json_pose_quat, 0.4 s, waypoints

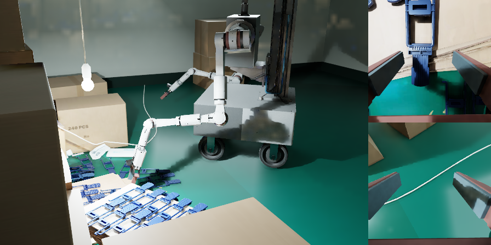R 703 -388 211, 72 2 -69, -1 -100 -4, 78. L 494 712 81, 25 22 -94, 54 -84 -5, 75. Base. Head 58 49. Camera -193 2133 975, 26 -90 -34, -96 -27 0
{"right": {"position": [0.703, -0.388, 0.211], "rotation": [0.016, -0.920, 0.011, -0.392], "gripper": 0.078}, "left": {"position": [0.494, 0.712, 0.081], "rotation": [0.072, -0.947, -0.274, -0.152], "gripper": 0.075}, "base": [0.000, 0.000, 0.000], "head": [1.018, 0.860]}

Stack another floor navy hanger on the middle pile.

{"right": {"position": [0.703, -0.388, 0.212], "rotation": [0.016, -0.919, 0.011, -0.393]}, "left": {"position": [0.407, 0.591, 0.069], "rotation": [0.055, -0.944, -0.287, -0.150], "gripper": 0.076}, "base": [0.000, 0.000, 0.001], "head": [1.017, 0.860]}
